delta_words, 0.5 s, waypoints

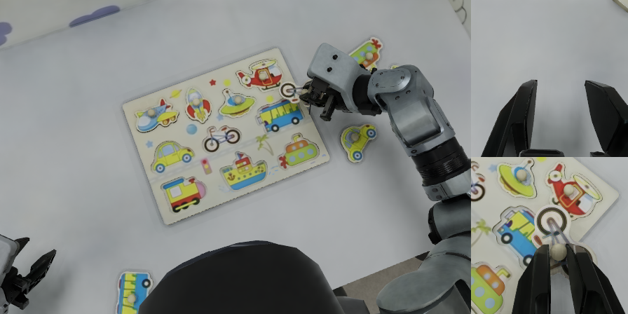R 118 647 270, -62 73 29, 44 1 90, 12. L -287 630 20, 27 74 61, 91 0 -41, 39. Camera 712, 0 97 24, 100 0 0

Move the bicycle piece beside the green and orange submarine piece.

R right 39 down 37 away 79 tipnear 1 cw 22 tipright 1 close 12 L right 0 tipaway 0 open 1
